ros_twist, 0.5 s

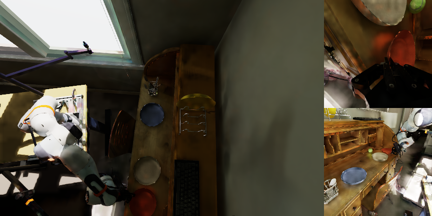R 479 -608 33, 65 -22 -73, 56 -50 65, 3. Camera 739 -320 1270, 3 28 -96, 99 -13 0

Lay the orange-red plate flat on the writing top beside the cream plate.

twist: {linear: {x: 0.001, y: -0.001, z: -0.002}, angular: {x: 0.00, y: 0.01, z: 0.00}}
gripper: {position: 0.022}
